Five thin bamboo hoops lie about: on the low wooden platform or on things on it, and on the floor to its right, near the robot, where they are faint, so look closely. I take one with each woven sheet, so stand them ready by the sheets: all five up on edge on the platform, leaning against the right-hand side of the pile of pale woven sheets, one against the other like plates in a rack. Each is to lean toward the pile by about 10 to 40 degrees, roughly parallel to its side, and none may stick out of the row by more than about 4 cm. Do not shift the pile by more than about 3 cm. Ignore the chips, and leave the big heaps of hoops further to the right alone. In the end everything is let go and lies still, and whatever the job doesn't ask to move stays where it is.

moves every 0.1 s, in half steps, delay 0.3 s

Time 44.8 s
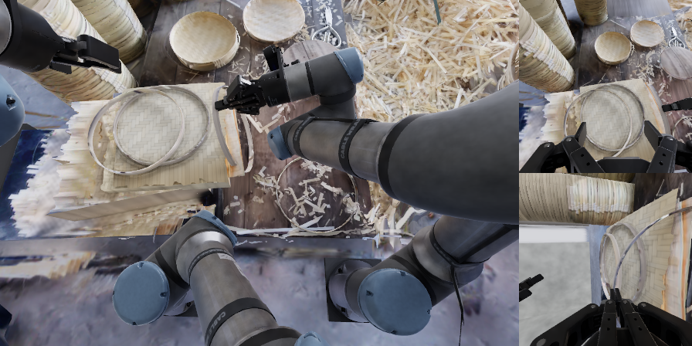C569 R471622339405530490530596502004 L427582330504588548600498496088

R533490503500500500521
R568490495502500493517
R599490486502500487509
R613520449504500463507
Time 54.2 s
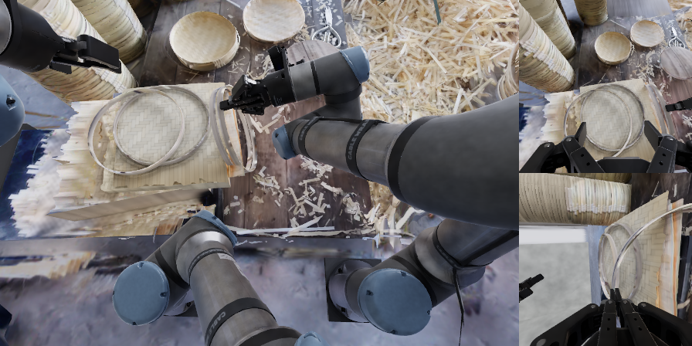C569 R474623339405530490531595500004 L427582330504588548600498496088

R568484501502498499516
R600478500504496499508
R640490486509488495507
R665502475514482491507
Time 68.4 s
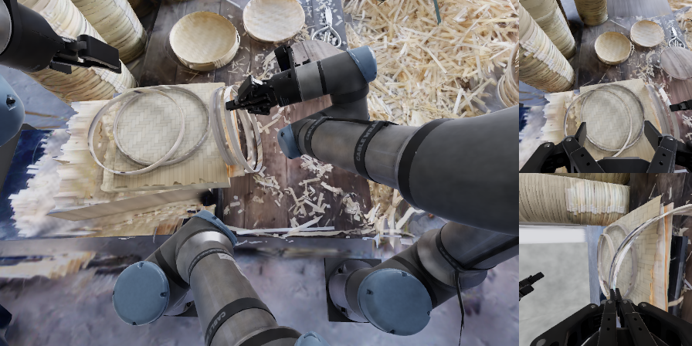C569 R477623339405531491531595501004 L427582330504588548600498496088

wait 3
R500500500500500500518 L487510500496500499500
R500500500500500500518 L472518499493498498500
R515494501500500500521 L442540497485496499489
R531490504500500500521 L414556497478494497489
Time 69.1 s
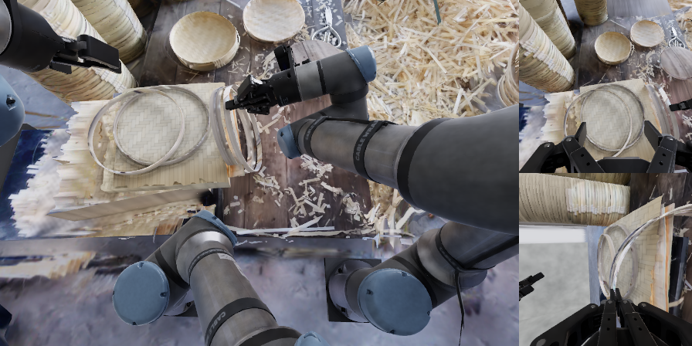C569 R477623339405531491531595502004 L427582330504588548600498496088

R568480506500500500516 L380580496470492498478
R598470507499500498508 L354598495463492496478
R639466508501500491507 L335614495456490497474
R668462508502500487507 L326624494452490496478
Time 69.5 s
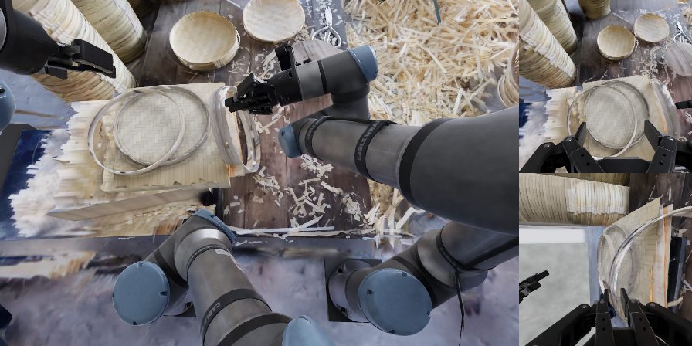C569 R478622340405531491531595502023 L421586330503590543600497497084

R694462507503500480500 L334640493450488497473
R709462504504500475500 L345654494447488495477
R718462503503500471500 L379656494452490496477
R727464500504498469500 L409654494456490497480
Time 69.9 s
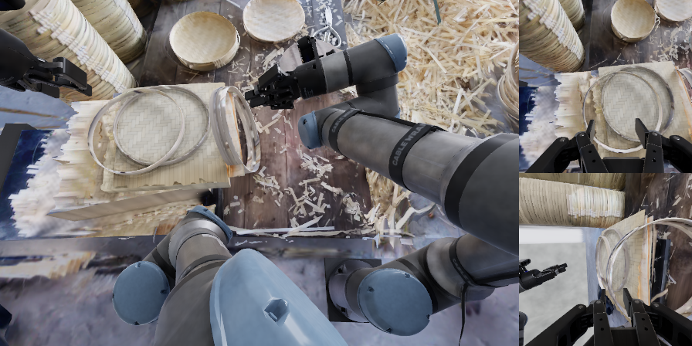C569 R493619341407534491534594502031 L402599330504596527600496502062

R733462499503498467500 L443628495465492498486
R738462496503498467500 L469606496474494499490
R738460496503498467500 L486572497482496498495
R734460495503498467500 L493544498491498499500
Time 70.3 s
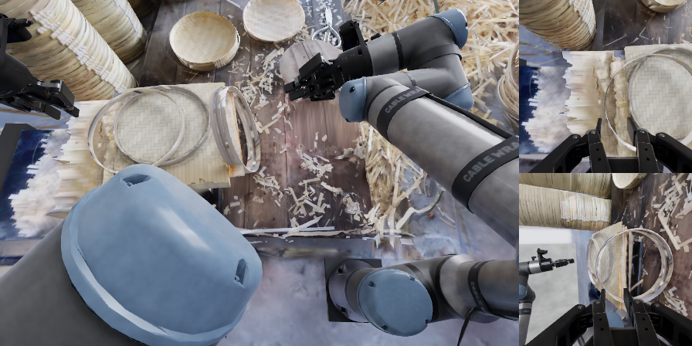C569 R517615343411545492544590503032 L386617329504600507600495508040

R730462496503498467500 L497524499
R727464500503498467500 L500512500
R726466502503498467500 L500508500
R726466502504498469500 L500504500
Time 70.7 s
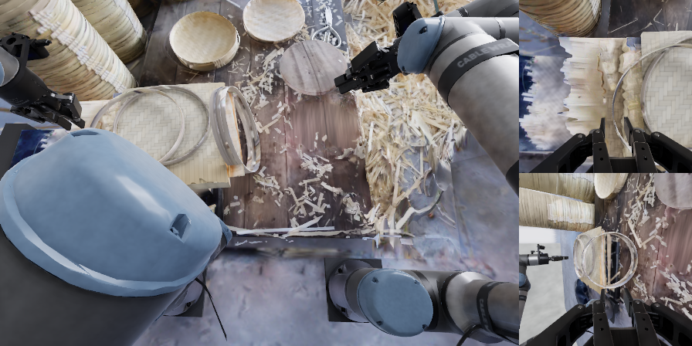C569 R546611344418557492557582505032 L384627329505600499599495510032

R724466503504500469500
R722468503504500469500
R703470504503500471500
R682474503501500474500
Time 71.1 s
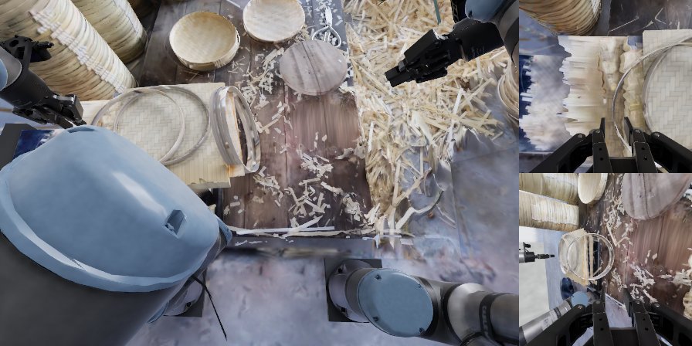C569 R573607345427568493567574506032 L383628329505600498599495510032

R645480501501500478500
R613484502501500485500
R575490501500500489500
R545494501500500494500
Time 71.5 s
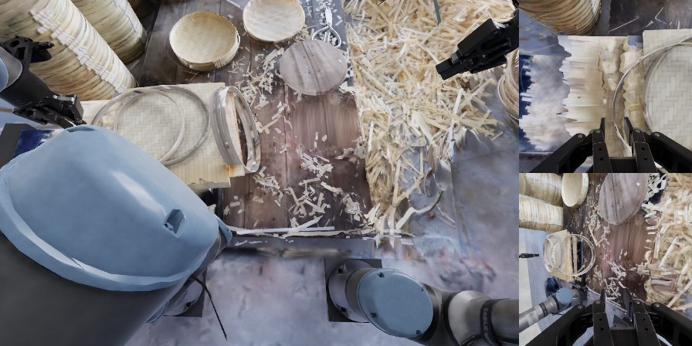C569 R597603345436576494576565507032 L383628329505600498599495510032

R523498500
R511500500
R506500498
hold
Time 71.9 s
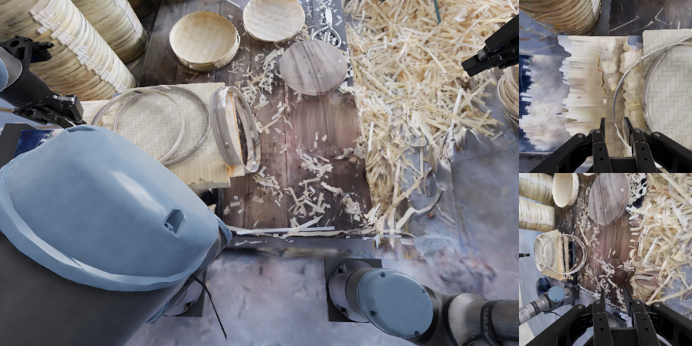C569 R608602346440580494579561507032 L383628329505600498599495510032

hold
hold
hold
hold
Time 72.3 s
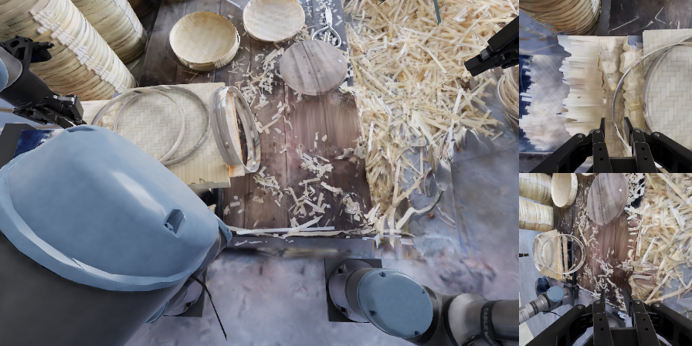C569 R609601345440580494580560507032 L383628329505600498599495510032

L502510499
L504522501
L504540501
L506556498
L506556498
L506552498
L504544499
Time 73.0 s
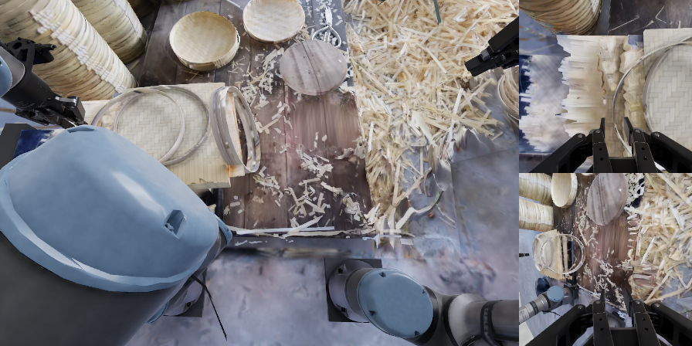C569 R609601345440580494580560507032 L384630329505600498599495510032

L504536499
L502526499500500500468
L502516499500500500468
L502510499500500500468
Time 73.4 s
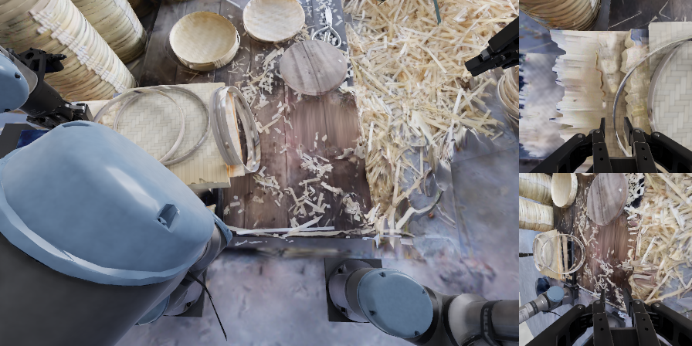C569 R609601345440580494580560507032 L384636329505600498599495510032

L502506499
L502504499500500500478
L502502499500500500493
L502494499
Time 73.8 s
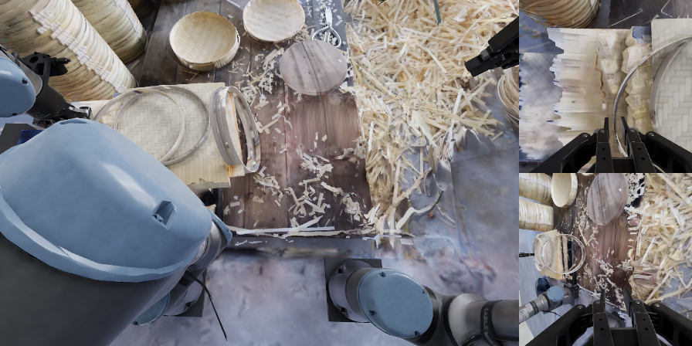C569 R609602345440580494579560507032 L384638329505600499599495510014

L502484499
L500462500
L500442500
L498418501
L498402501
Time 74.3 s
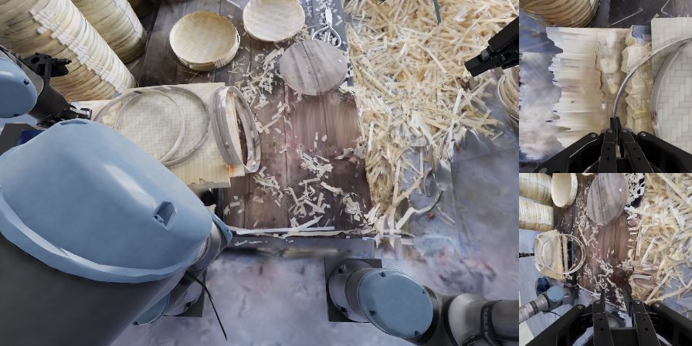C569 R609602345440580494579560507032 L385638328505600498599495510004

L498408501
L498416501
L498440501
L498460501
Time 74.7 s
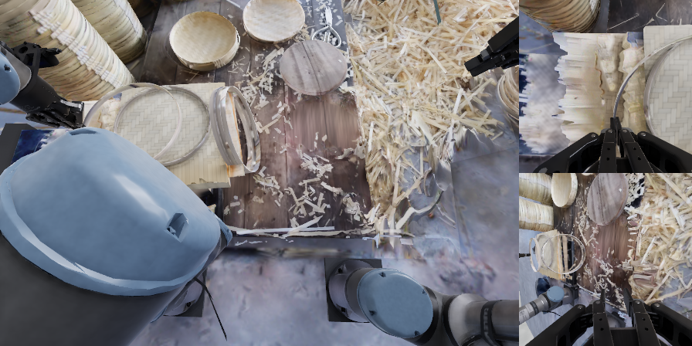C569 R609602345440580494579560507032 L385630328505600498599495510004

L498476501
L498486501
L498492501
hold
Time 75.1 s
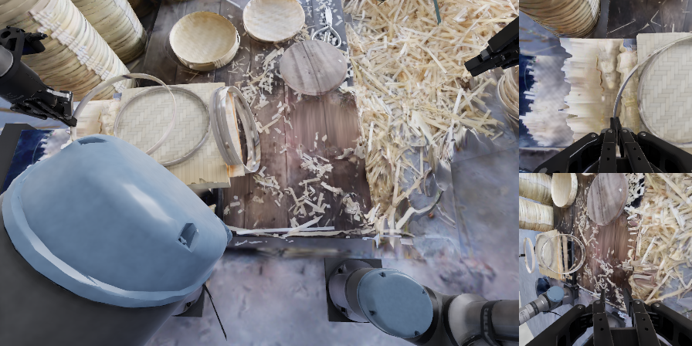C569 R609602345440580494579560507032 L385623328505600498599495510004

hold
hold
hold
hold
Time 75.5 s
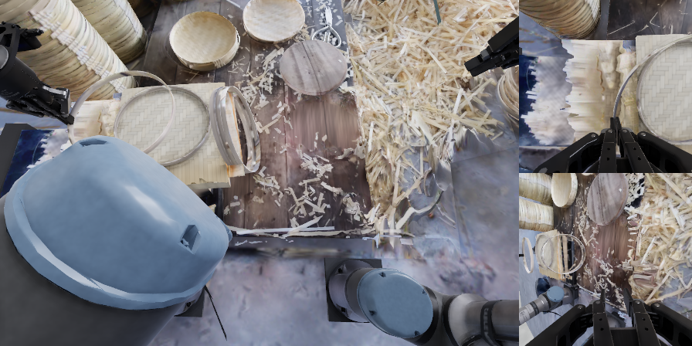C569 R609602345440580494579560507032 L384621329505600498599495510004

hold
L502504499
hold
hold
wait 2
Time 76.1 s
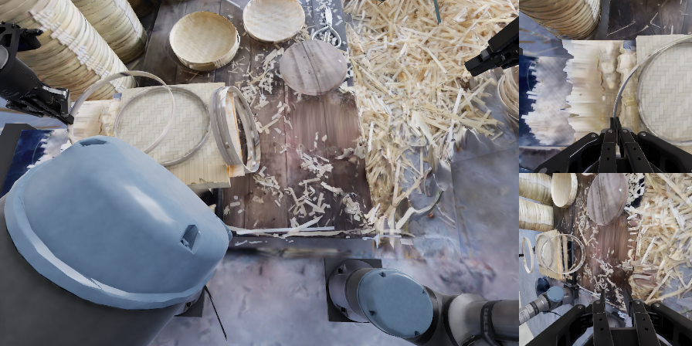C569 R609602345440580494579560507032 L384621329505600499599496510004

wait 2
L513488502499500503496
L525478504498500507496
L551452507498500513496
L574430510499500520496
L605404514497500529496
L629382516498500535496
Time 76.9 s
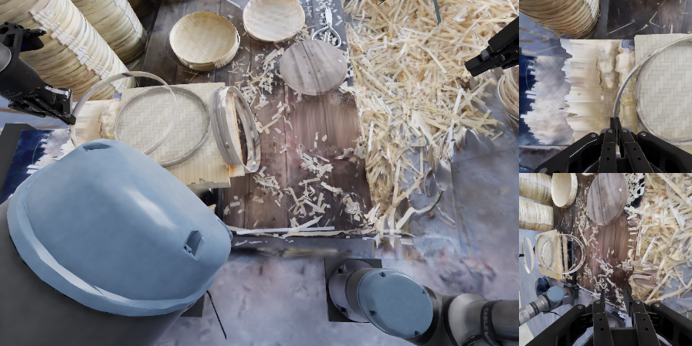C569 R609602345440580494580560507032 L386621329504600498599496510004

L648368517498500541496
L659358517498500543496
L670360518498500547496
L679364519497500552496
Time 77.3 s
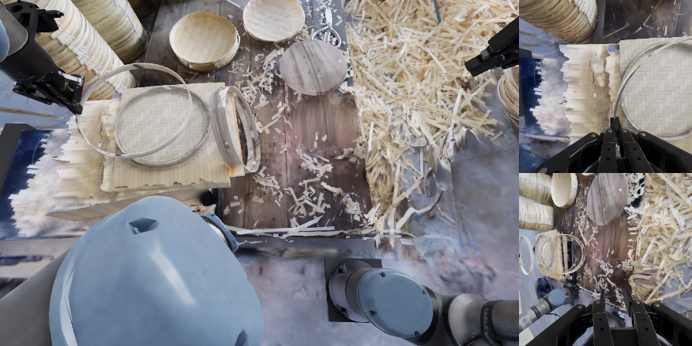C569 R609602345440580494580560507032 L397611330494600497599507510004

L691388519497502558496
L701412522497502563496
L708452523497502569496
L712486524497502573496
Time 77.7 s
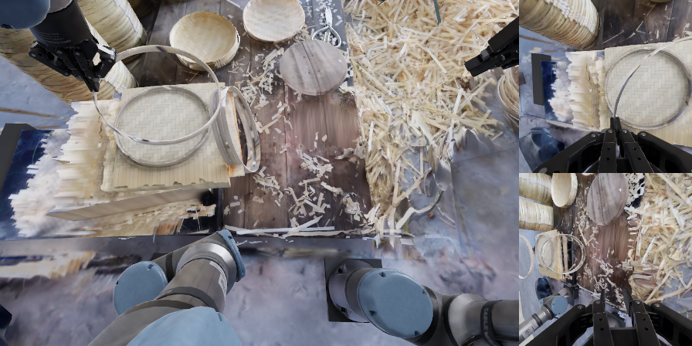C569 R609602345440580494580560507032 L417594333475597495596526510004

L709528525498502577496
L704560525498502577496
L698588525498504577496
L691606523498504577496
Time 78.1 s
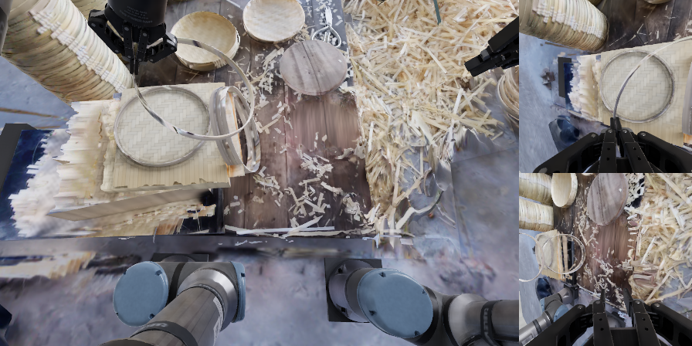C569 R609602345440580494580560507032 L442588335449586492586551508004

L686616523495504576496
L684622521495504576496
L651626518497504569496
L615626514496504561496
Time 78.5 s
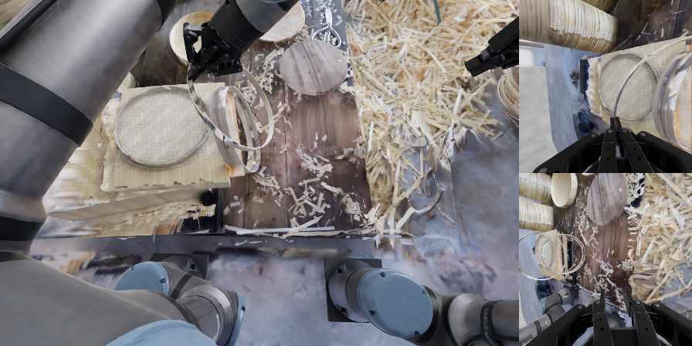C569 R609602345440580494580560507032 L465597338425565490565576507004

L554612508498502543496
L503594501499502528496
L472570499499502515496
L458550496499500509496
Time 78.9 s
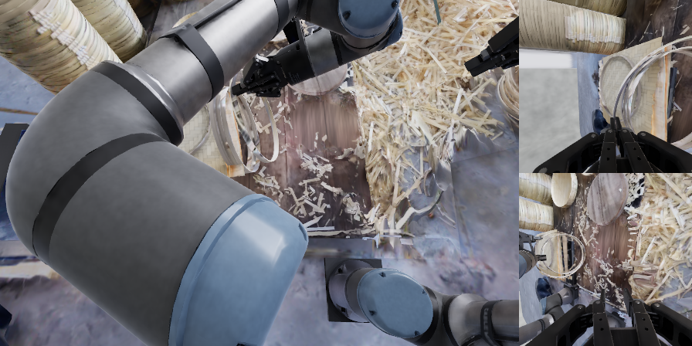C569 R609602345440580494580560507032 L484612340409541490541591504004

L463532498
L474518499
L485508499
L491504499
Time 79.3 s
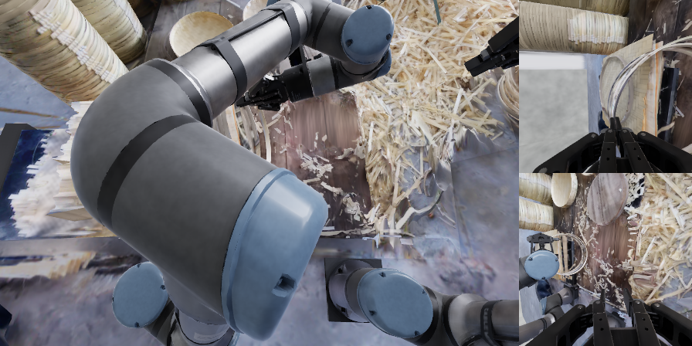C569 R609602345440580494580560507032 L483621340406532491532595503004

L496500499
hold
hold
hold
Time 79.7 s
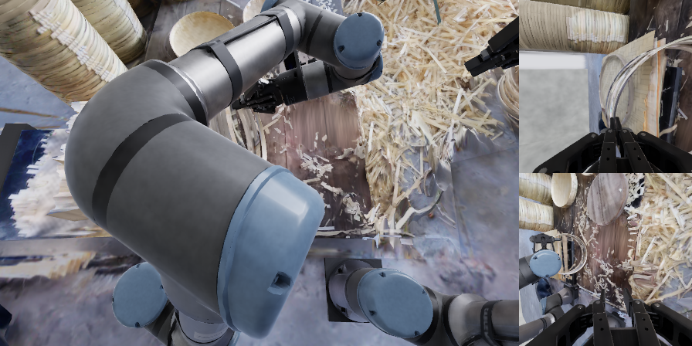C569 R609602345440580494580560507032 L481623340406532490531595503004

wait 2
L501500502500500500518
L501500502500500500518
L518494502500500500521
L533488503500500500521
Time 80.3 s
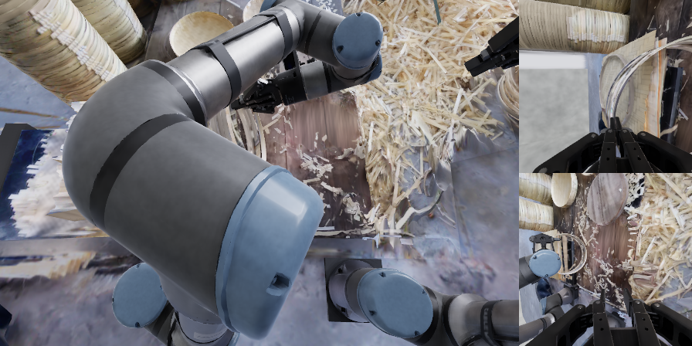C569 R609602345440580494580560507032 L480623340406532490531595504004

L560474506499500498519
L583462506501502496508
L570426507501500485508
L550394503502500476507
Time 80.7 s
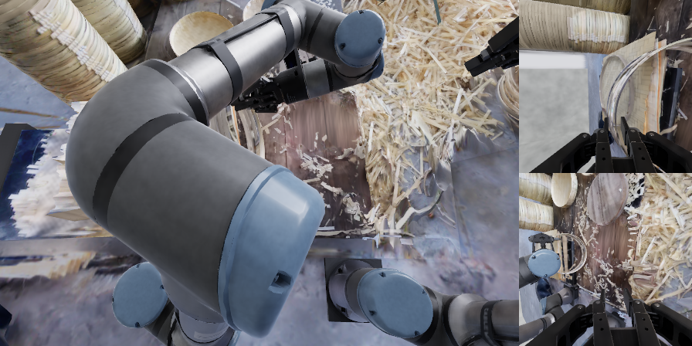C569 R609602345440580494580560507032 L482622340406532490531595504023

L489386498501500461500
L434386494503500450500
L373420490503500444500
L330456487504500441500
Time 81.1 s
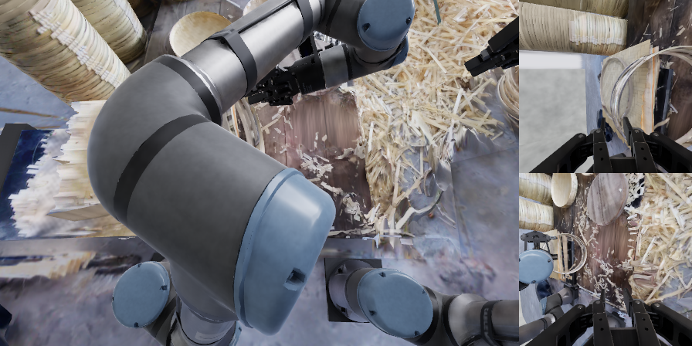C569 R609602345440580494580560507032 L490614341407536490536593504031

L302484486504500441500
L286504485504500441500
L279514483506500440500
L277518482506500440500
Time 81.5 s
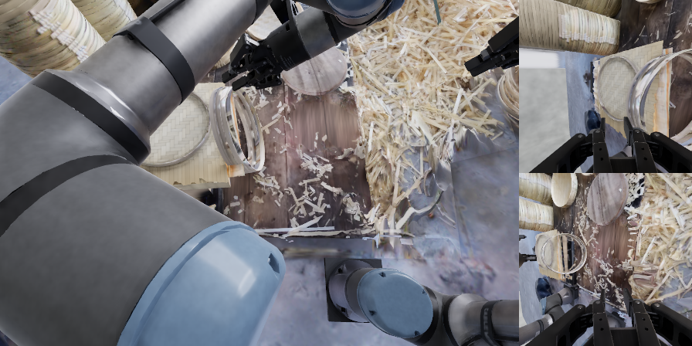C569 R609602345440580494580560507032 L478603341418556490556583506032

L277520482506500440500
L275520483507502442500
L275524483506502440500
L275528483506502440500
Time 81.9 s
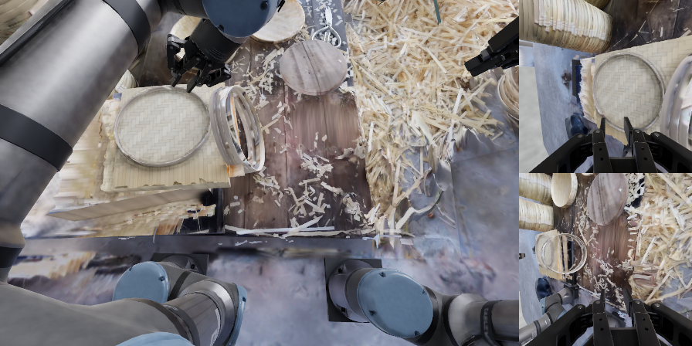C569 R609602345440580494580560507032 L451604339435575491575566507032

L290554484507502436500
L304578485508500433500
L347604489508500438500
L387620492507500442500
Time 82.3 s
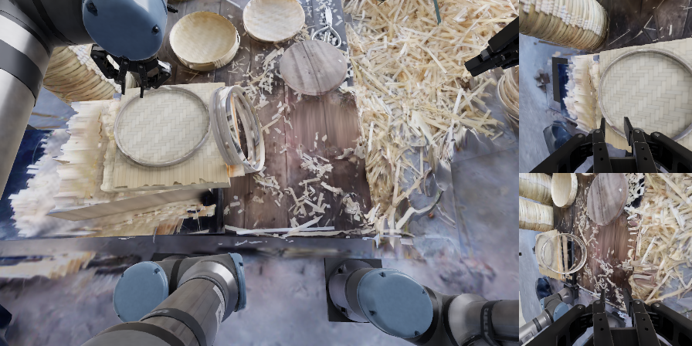C569 R609602345440580494580560507032 L424607337456589492589545509032

L430612495505500456500
L461598497505500466500
L480568499503500478500
L491544499502500487500
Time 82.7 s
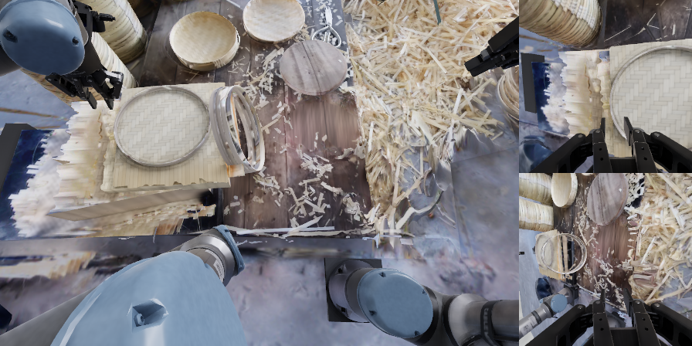C569 R609602345440580494580560507032 L404618336481598494598520510032

L497526499500500494500
L499516498
L501510497
L501506497
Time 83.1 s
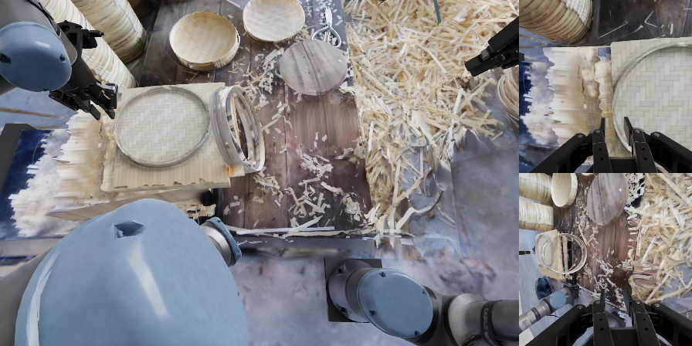C569 R609602345440580494580560507032 L401627335492600496599509510032

L502504499
hold
hold
hold
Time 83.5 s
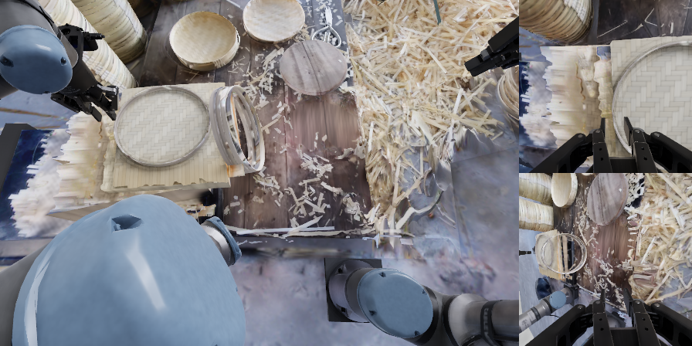C569 R609602345440580494580560507032 L401628335492600496599508510032

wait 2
L500516500
L497532499
L497550497
L495560498
L495556498
L495548498
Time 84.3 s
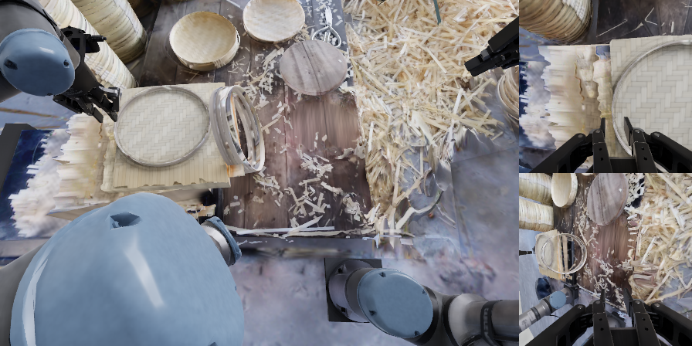C569 R609602345440580494579560507032 L401630335493600496599508510032

L497534497499500498468
L497520497499500498468
L497510499499500498468
L497504499
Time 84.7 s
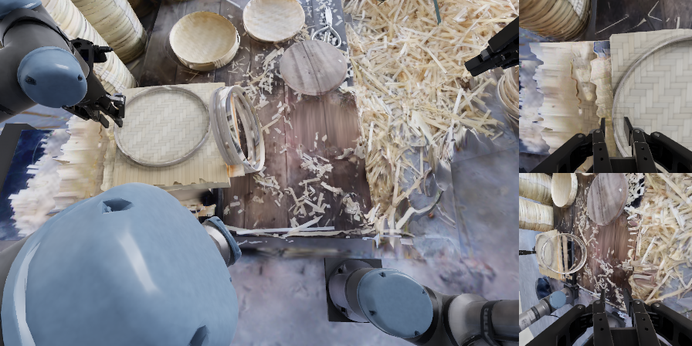C569 R609602345440580494579560507032 L400636335493600496599508510032

L497502499500500500479
L499500498500500500492
L497490499500500500493
L497482499500500500493
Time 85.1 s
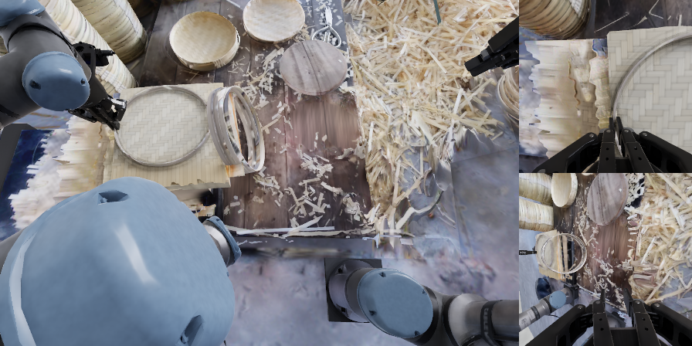C569 R609602345440580494579560507032 L400638335493600495599507510008

L489462498
L478442499
L470412498
L463386498
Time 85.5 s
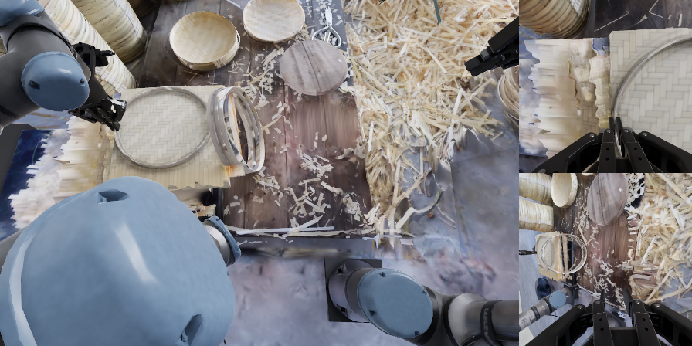C569 R609602345440580494579560507032 L400638335493600495599507510008

L468374499
L474368499
L482386498
L489406500
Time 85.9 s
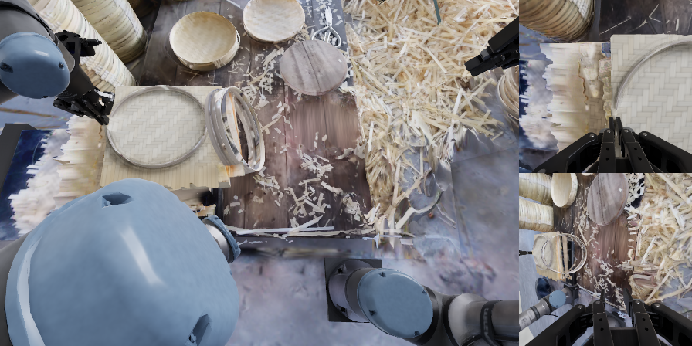C569 R609601345440580494579560507032 L397629334493600495599507510008

L494436500
L497458499
L498476501
L500486500
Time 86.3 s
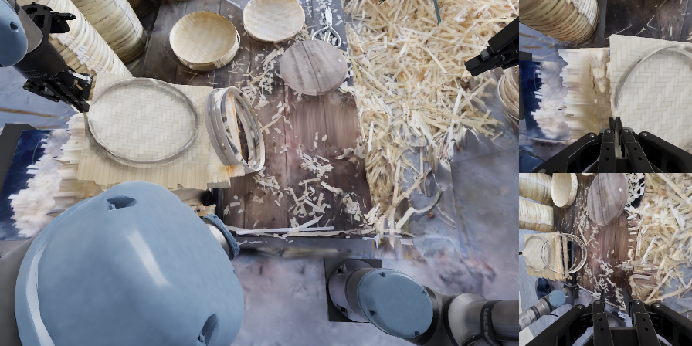C569 R609601345440580494579560507032 L394616334493600495599507510008

L500492500
L500494500
L500494500
hold
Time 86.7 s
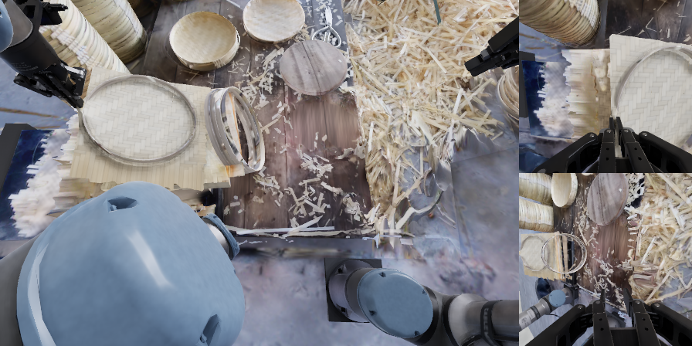C569 R609601345440580494579560507032 L394612334493600495599507510007

hold
hold
hold
hold
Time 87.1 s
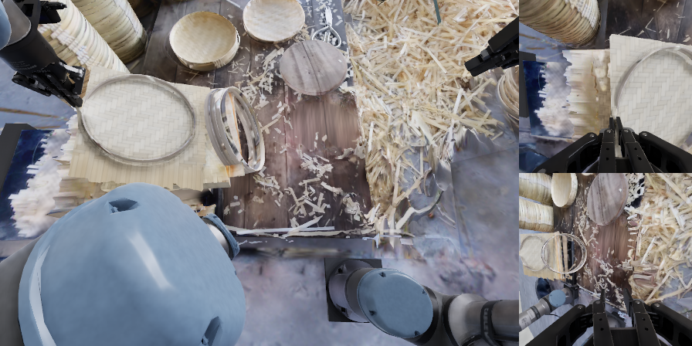C569 R609601345440580494579560507032 L394611334493600495599507510007

hold
L503516501
L504528501
L511554502
L518576502
L520586501
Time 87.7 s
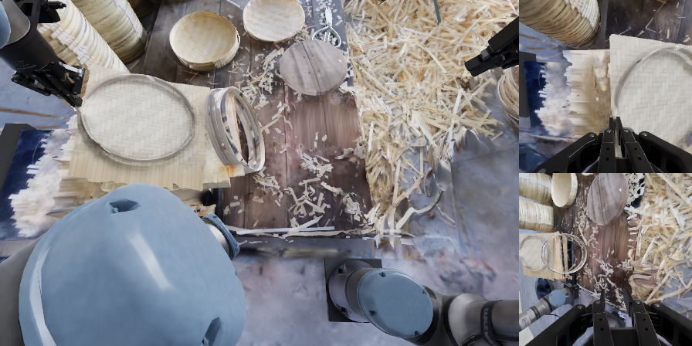C569 R609601345440580494579560507032 L394611334493600495599507510007

L522592503
L522586503
L522580503
L522570501
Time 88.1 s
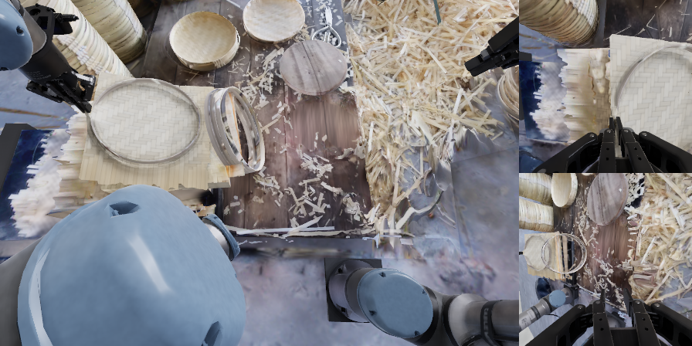C569 R609601345440580494579560507032 L396620335493600496599507510007

L520562501
L519552500
L517546500
L513534500
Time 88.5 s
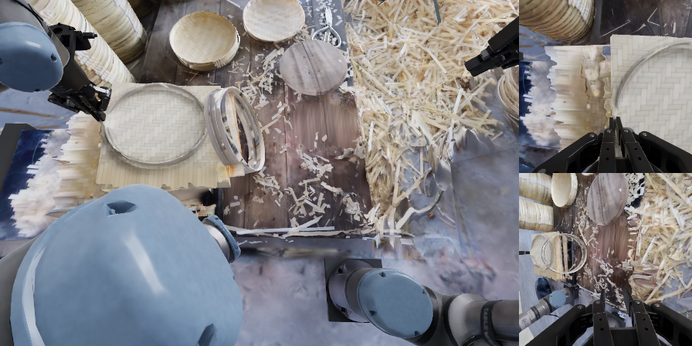C569 R609601345440580494579560507032 L398628335493600496599507510007

L509524501
L506514500
L504510501
L504506499
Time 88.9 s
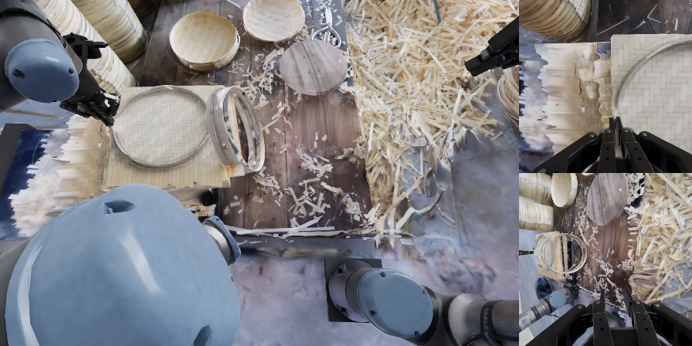C569 R609601345440580494579560507032 L400633335493600496599507510007

L502506499
L502504499
hold
hold
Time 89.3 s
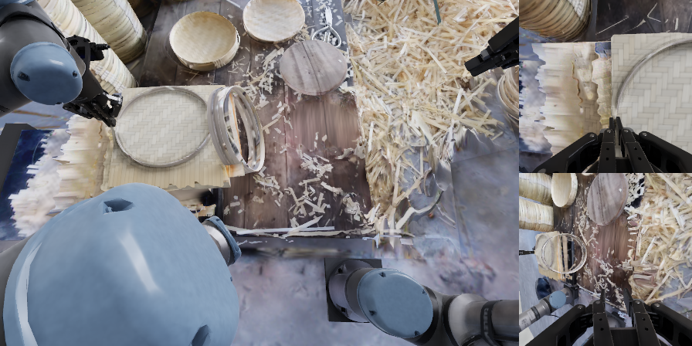C569 R609601345440580494579560507032 L400634335493600496599507510007

hold
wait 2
L500498500500500500514
L500498500500500500513
L500498500500500500525
